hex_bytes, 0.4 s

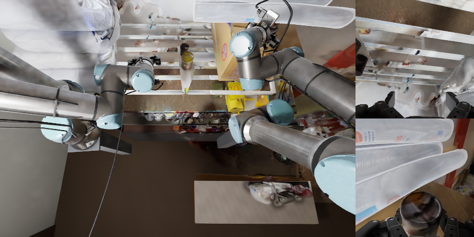R 383 574 551, 61 50 61, 71 -1 -70, 63. L -161 686 510, -15 62 77, -98 -1 -19, 88. Camera 1434, 0 96 28, 100 0 0

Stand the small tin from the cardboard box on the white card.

8037FB8017F9802805C3D7C98EE81182180080600E
